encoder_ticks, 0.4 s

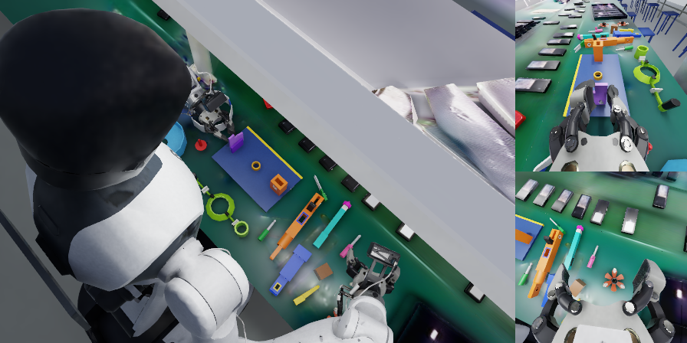R joints -106 -63 137 -113 -33 -44 65, 350 -460 164, 75 28 -60, 34 -94 0, 120. L joints 25 -39 15 -78 61 -35 47, 343 110 99, -1 -97 -23, -100 1 0, 21. Camera 54 -318 1131, 24 25 -94, 71 -70 0
847,1330,3610,763,1673,1552,2792,120,2335,1608,2215,1157,2747,1654,2587,21

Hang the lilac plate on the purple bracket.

847,1330,3610,763,1673,1552,2792,120,2342,1596,2219,1174,2753,1658,2591,0
